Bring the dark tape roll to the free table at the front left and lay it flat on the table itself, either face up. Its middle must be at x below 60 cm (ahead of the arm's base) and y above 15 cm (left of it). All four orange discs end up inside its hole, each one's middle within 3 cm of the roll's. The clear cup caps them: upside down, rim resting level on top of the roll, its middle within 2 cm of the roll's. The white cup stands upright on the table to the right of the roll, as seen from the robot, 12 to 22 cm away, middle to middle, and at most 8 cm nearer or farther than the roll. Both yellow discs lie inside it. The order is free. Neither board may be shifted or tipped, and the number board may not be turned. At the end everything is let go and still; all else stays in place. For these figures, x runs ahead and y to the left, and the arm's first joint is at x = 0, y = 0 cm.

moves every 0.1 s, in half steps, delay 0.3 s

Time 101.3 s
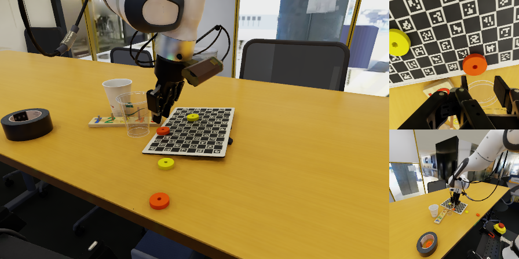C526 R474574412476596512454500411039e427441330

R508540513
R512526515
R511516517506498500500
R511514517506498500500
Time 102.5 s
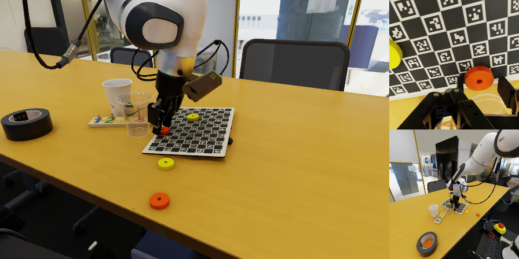C526 R473582413475596512454499411048e429445336

R499496497
R497496497
R497496497
R497496497
R497496497
R497496497
R497496497
R497496497
R497496497
R497498497
R497498497
R498500495
R498500495
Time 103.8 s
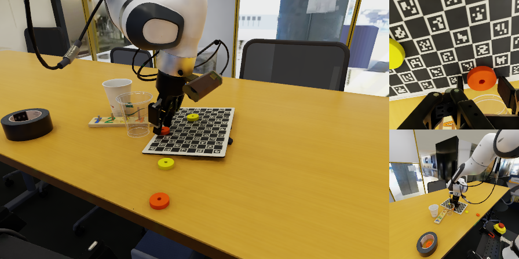C526 R474582413475596512455500411048e429445336

R498500495
hold
hold
hold
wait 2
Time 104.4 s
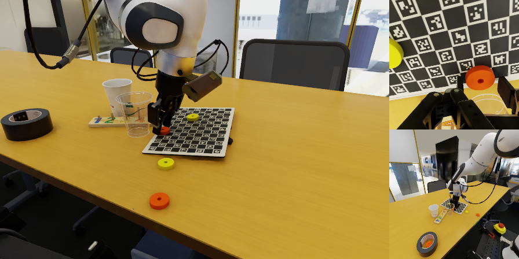C526 R473582413475596512454500411048e429445336

R500500500500500500460
R500500500500500500460
R500500500500500500460
R500500500500500500464
R500500500500500500465
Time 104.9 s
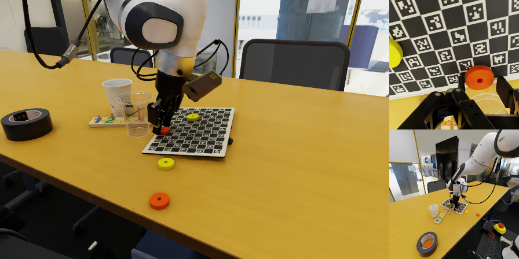C526 R473582413475596512454500411041e429445335

R500500500500500500465
R502500501500500500465
hold
hold
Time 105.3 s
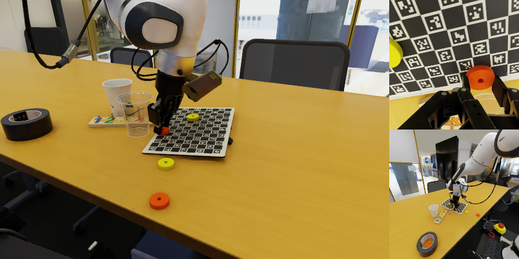C526 R473582413475596512454500411035e429444335

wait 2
R503468492
R504434482
R498404442
R485384401
R459388366
R434398348
R388414368498510499490
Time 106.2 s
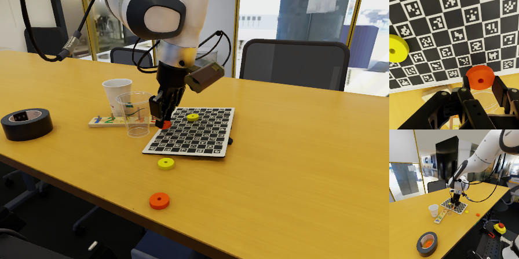C526 R475575410476596513455500411035e428441329

R353426394497518497490
R325438437496526494490
R315446471495530490490
R315456499494534487490
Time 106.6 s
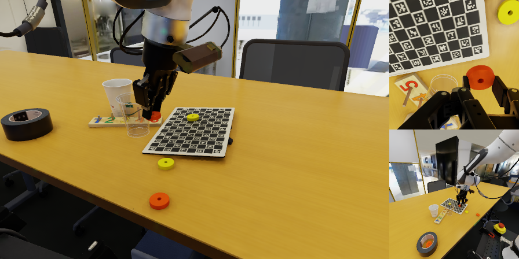C526 R468561391475596511453498412035e424431307

R322462515493536485490
R330470528493538485490
R337476539492540487490
R344482556492540487490
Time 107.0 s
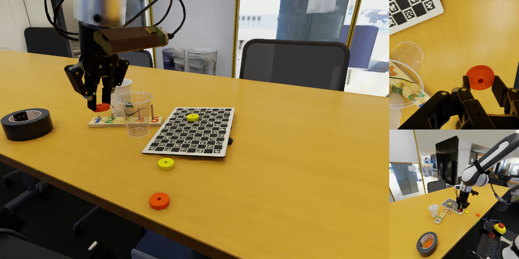C526 R444554386479597510443496418035e417428287

R350486569492540487490
R357492591491538488490
R362498612490538488490
R374516625488536491490
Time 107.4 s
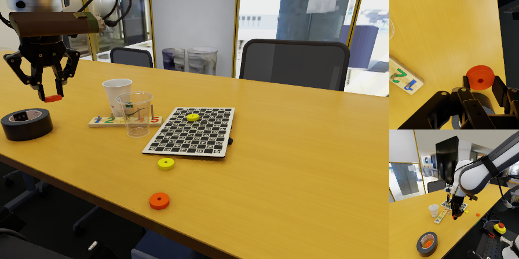C526 R415550391487599508428496431035e411428283

R383532630486534493490
R399558621485532495490
R413576611485530495490
R435594587487526495490
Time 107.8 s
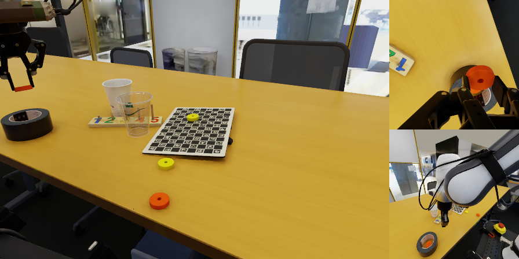C526 R395547402495600508416500445035e408428292

R450604569489522496490
R466604552492514497490
R476598538496508499490
R483586530
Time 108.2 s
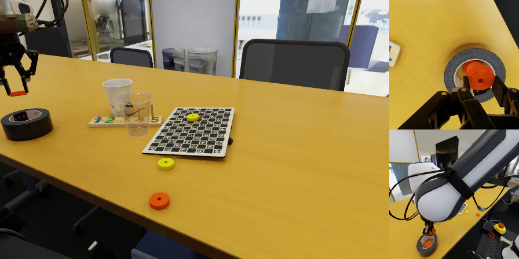C526 R384556414499600503410500457035e408431311

R487574525
R489560524
R492550523
R492534523
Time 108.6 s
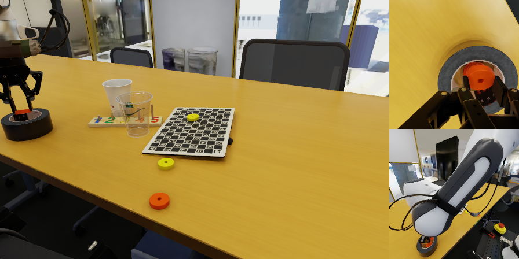C526 R382569417500600500408500460035e408436323

R493526519
R493520519
R493514519
R493512519
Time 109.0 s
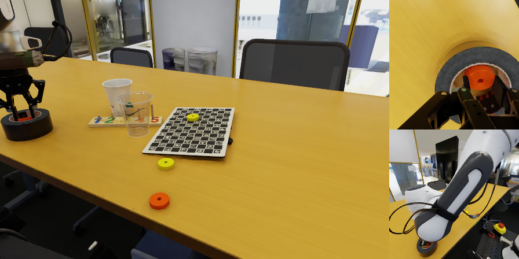C526 R381574417499600500408499460035e408438327

R492512516
R494510511
R497506508
hold
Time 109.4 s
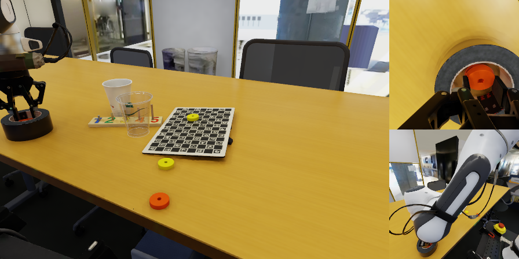C526 R381576418500600500408500461035e408438329

hold
R501496498
R501496496
R501496496
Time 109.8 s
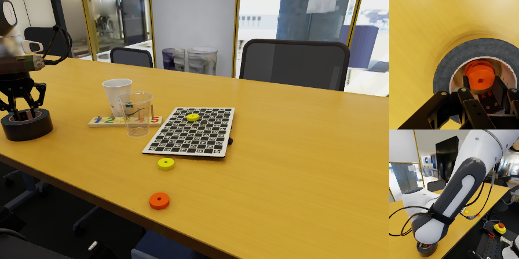C526 R380577420500600500408500461035e408440331

R501496496
R501498496
R501498496
R501498496
R501498496
R501498496
R501498496
R501498496
R501498496
R501498496
R501498496
R502498494
R502500494
R501500496
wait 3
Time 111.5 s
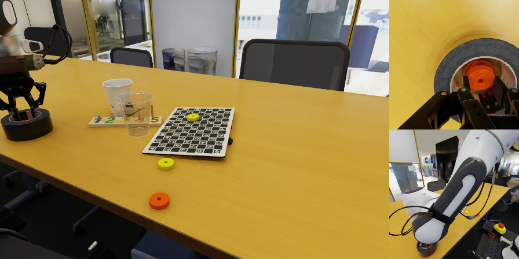C526 R380577420500600500408500461035e408439331

R500500500500500500514
R500500500500500500505
R500500500500500500505
hold
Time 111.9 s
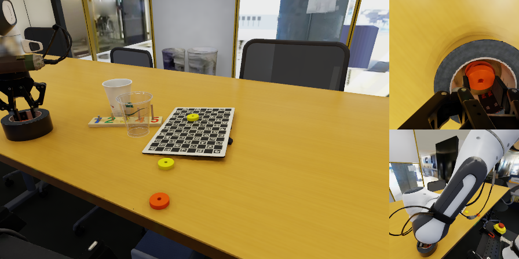C526 R380577419500600500408500461035e408439330

hold
hold
hold
hold
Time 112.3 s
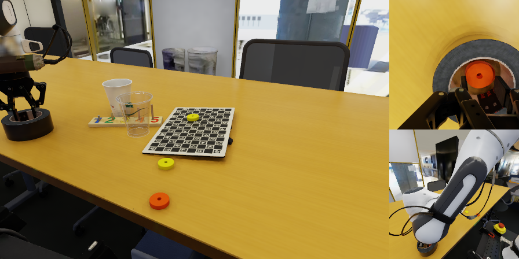C526 R380577419500600500408500461040e408439330

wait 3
R500464500
R500430500
R528404476
R555392454
R594416423
R622444397
R637472379
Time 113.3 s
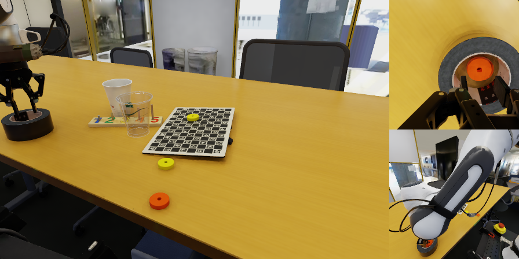C526 R382569419501600501408502462040e408436325

R642486373
R638490376
R635490381
R633492386504498506500
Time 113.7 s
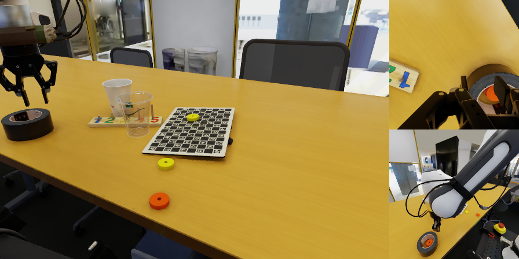C526 R400561407502600500408502462040e410431309

R634492389505498504500
R633492391507498505500
R634492393507498505500
R635492396508498503500
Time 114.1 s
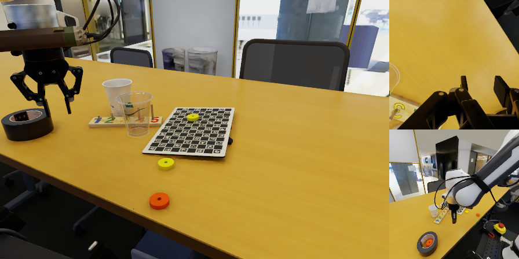C526 R422560389502600497407501462040e411428293

R637492397506496500500
R639496397506496500500
R639500397504496499500
R640512400
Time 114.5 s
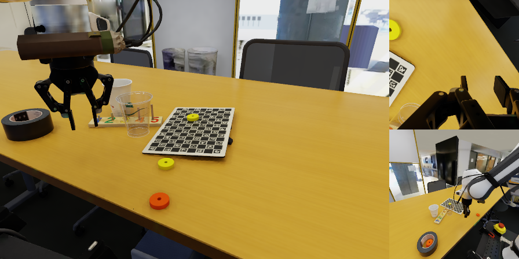C526 R443560372500600498407499463040e410428281

R640524402
R624548417
R608570431
R578582456
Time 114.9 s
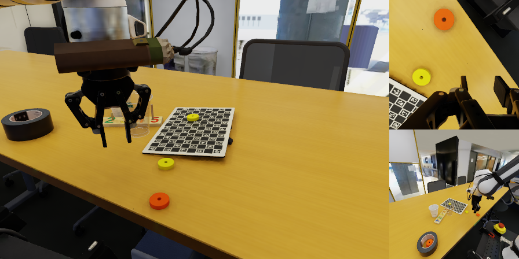C526 R461561358499600499407499463040e410429275

R554586475
R537564492
R528540499
R524520504
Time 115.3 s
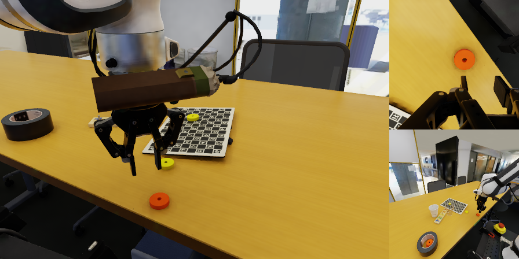C526 R476569345499600501407500463040e414429278

R523506508
R524500511
R524500511
R520500509
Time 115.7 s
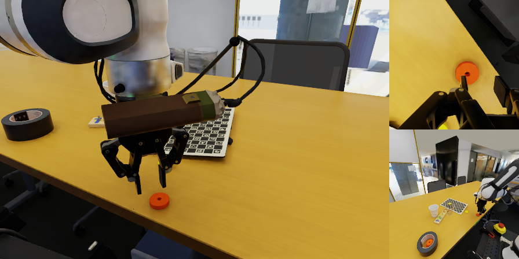C526 R477575343499600499408499462040e419428285

R514502507
R507504505
R501504503
hold
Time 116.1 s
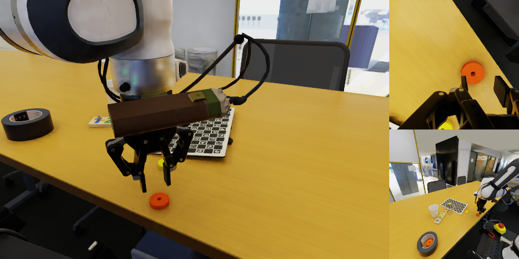C526 R479575344500600500408500461040e419428286

hold
hold
hold
hold
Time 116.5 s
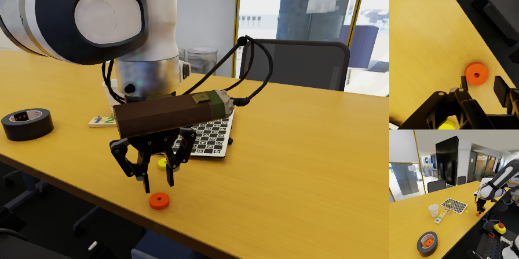C526 R480576344500600500408500461040e420428288

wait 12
R496522499500500500514
R496544499500500500514
R498556499500500500511
R501564498
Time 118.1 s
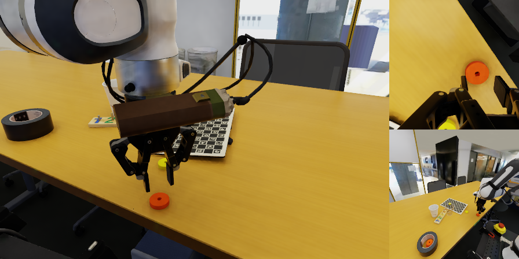C526 R480576345500600500408500461041e420429288

R505550498
R509536499
R511522500
R513512500
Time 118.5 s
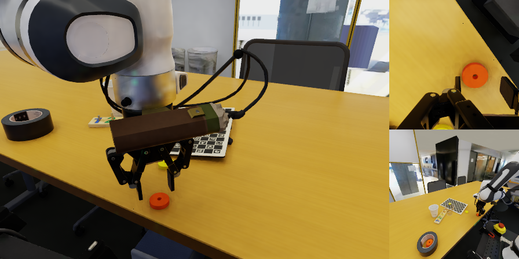C526 R478581345499600502407500462054e423429292

R512508502
R512508502
R512508502
R509508503
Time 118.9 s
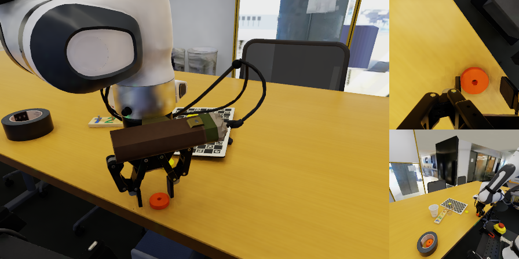C526 R478583344499600501407500462054e425429295

R506506502
R504504501
hold
hold
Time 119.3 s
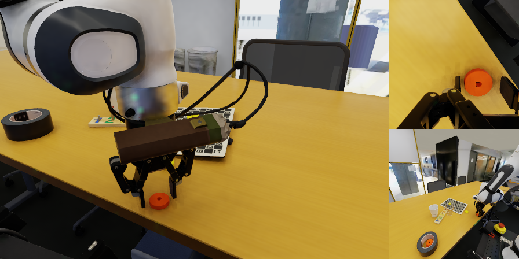C526 R479584344500600501408500462054e425430297

hold
R498496499
R498496499
R498496499
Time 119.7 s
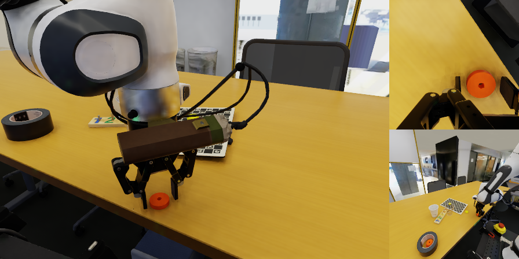C526 R480585345500600500408500461054e426430298

R498496499
R498496499
R498496499
R498496499
R496496499
R496498499
R496498499
R497500497
R495500496
R495500496
R495500496499500502460
R497500497500500500460
R499500497500500500460
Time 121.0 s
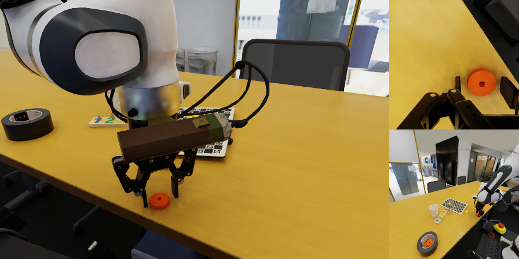C526 R480584345500600500408500461054e426430298

R499500497500500500460
R501500498500500500465
R501500498500500500465
R503500499500500500465
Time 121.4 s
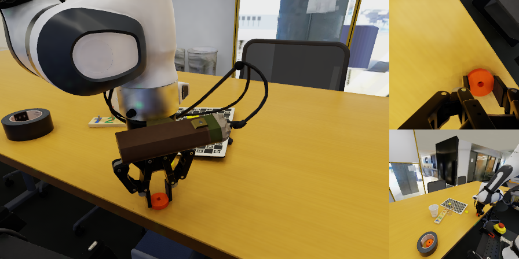C526 R480584345500600501408500461035e426430297

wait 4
R499464502
R497428503
R478382520
R461346537
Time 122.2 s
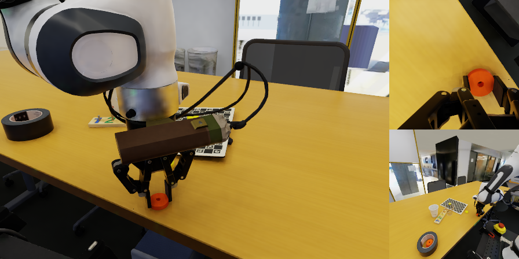C526 R479584344500600500408500461035e425430296

R428344563
R402354577501504496490
R380388591499504496490
R363416602
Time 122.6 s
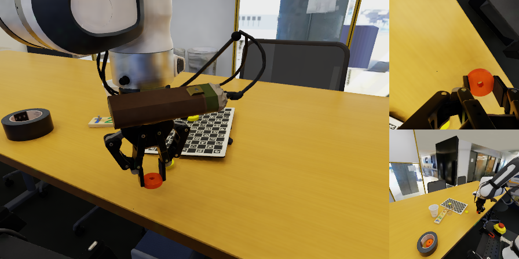C526 R476571347498600500408498460035e417429283

R353444613
R350462616
R348476620497506501490
R348486621497506501490
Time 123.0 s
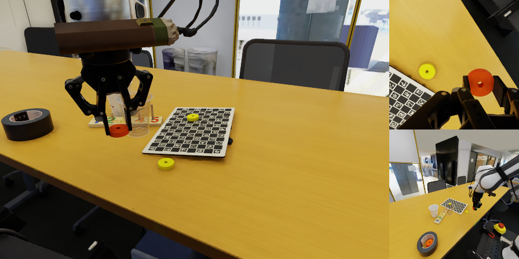C526 R459554359500600501409501459035e407431269

R346496625495506502490
R346506627495506502490
R344512631495504502490
R343516635494504504490
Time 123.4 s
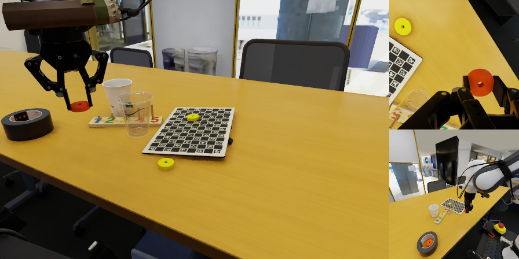C526 R441549373501600503409502460035e407431269

R340522638494504504490
R339526640496506505490
R341534634496506505490
R344542631496506505490
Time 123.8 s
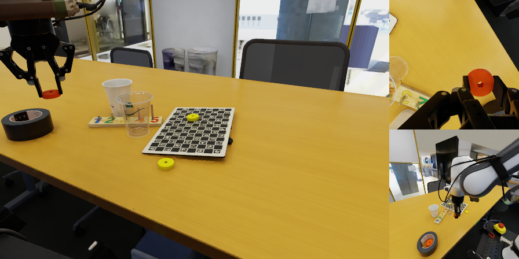C526 R417547389502600502409502459035e408429282

R358554621497504503490
R370564613
R395584592
R413600575
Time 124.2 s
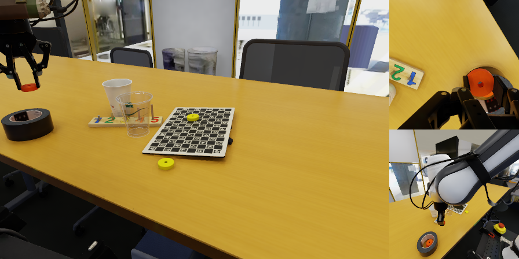C526 R397549405500600502408501460035e408429298

R440608553
R457608536
R467598526
R472588520
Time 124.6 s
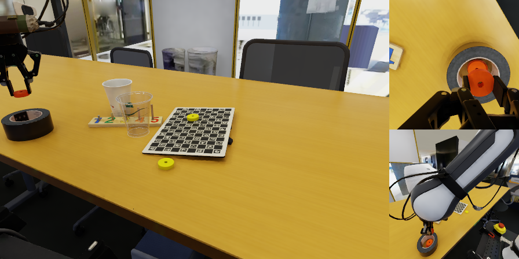C526 R385557416501600501408501460035e408432314

R474572518
R475560516
R476544515
R476532515
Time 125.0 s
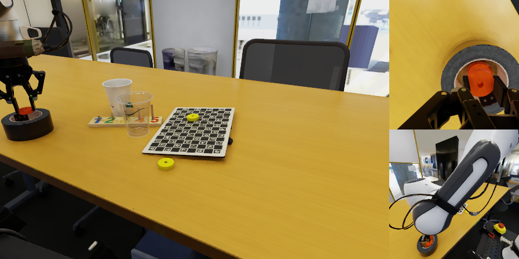C526 R383569418500600500408500460035e409436324

R476524515
R476520513
R476520513
R476520513
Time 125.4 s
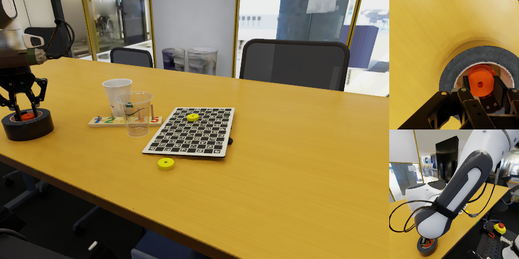C526 R383573418500600500408500460035e409437327

R480520510
R485514507
R494508506
hold
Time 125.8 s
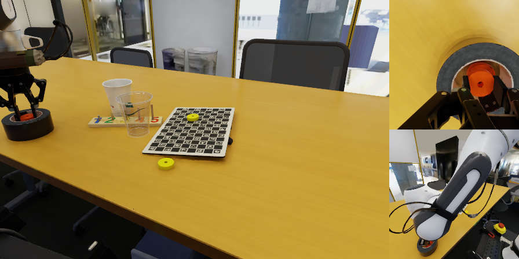C526 R381575419500600500408500461035e409438328

R502496501
R503496497
R501496496
R501498496
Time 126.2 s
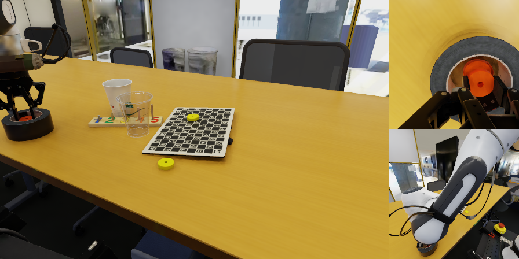C526 R380576420500600500408500461035e408439331

R501498496
R501498496
R501498496
R501498496
R501498496
R501498496
R501498496
R501498496
R501498496
R501498496
R501498496
R501498496500500500514
R501498496500500500505
R501498496500500500505
hold
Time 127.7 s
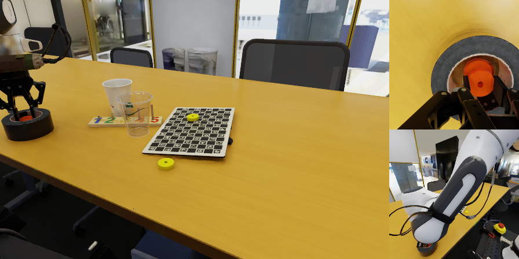C526 R380576420500600500408500462035e408439331

hold
hold
hold
hold
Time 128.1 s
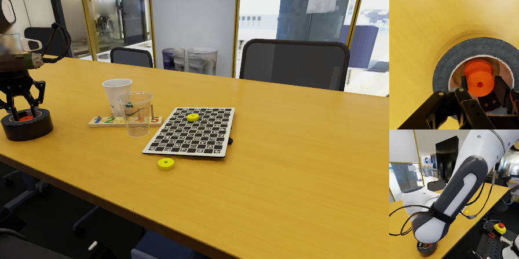C526 R380576420500600501408500461040e408439330

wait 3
R500464500
R500428500
R512378507501500496500
R521340512502500494500
R555336530502500494500
R582346544502498494500
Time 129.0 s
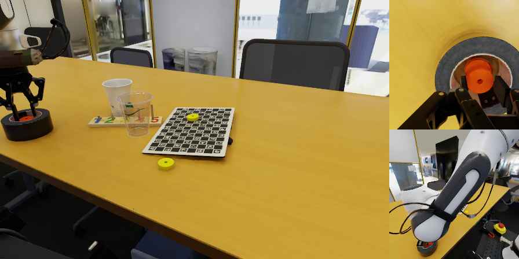C526 R381572420501600501408501462040e408438327

R616392561500498494500
R639432576499498496500
R651474589498498495500
R659498596498498493500
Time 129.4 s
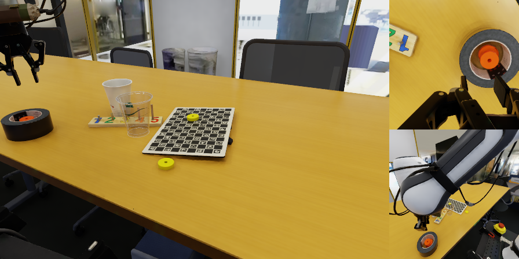C526 R389548424506600504408507462040e409433316

R646520597498496493500
R632532594498496493500
R599544580498496495500
R571550568
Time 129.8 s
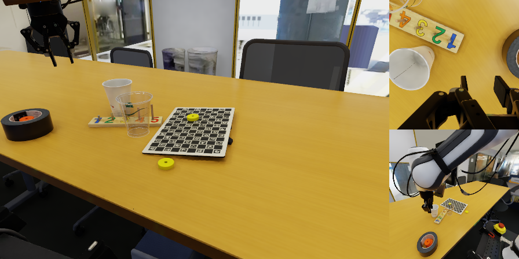C526 R412541433509599506408511464040e412433317

R539540552
R517528540
R507516532
R504508529
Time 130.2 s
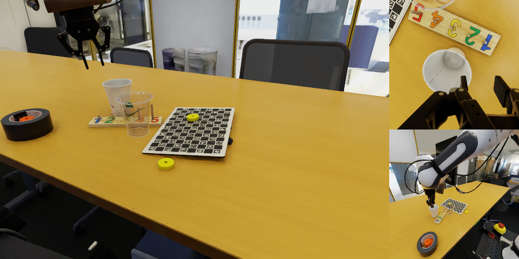C526 R427545441512599505408513464040e416437325

R505506527
R504508525
R503510520
R503510516
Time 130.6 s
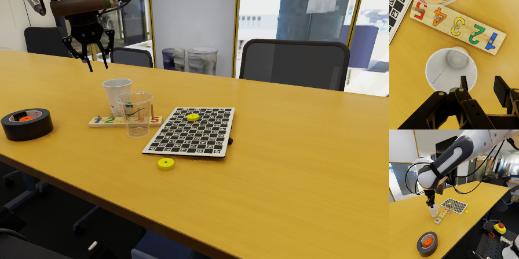C526 R428547443512599505408513463040e417438328

R501506509
R501502504
hold
R501496498
